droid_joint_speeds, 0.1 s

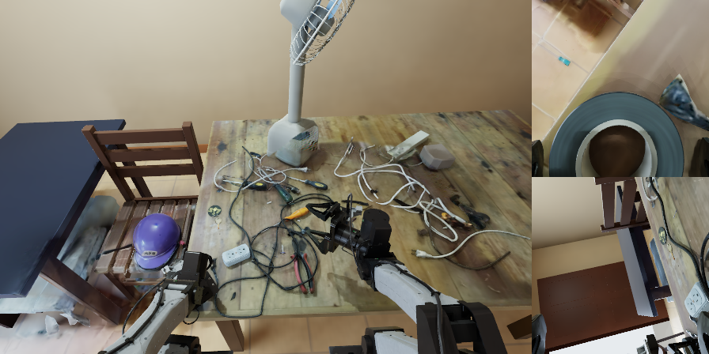R joints 0 68 22 31 -48 86, 315 -103 190, 64 74 -18, -21 -5 -98, 97. L joints -7 58 17 -32 -16 -41, 180 256 14, 32 24 -92, 60 -80 0, 97. Camera -118 24 820, 70 0 -72, -3 -100 -2

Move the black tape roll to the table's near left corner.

[0.00, 0.00, 0.00, 0.00, 0.00, 0.00, 0.00, 0.02, -0.17, 0.18, -0.35, 0.00, 0.02, 0.00]
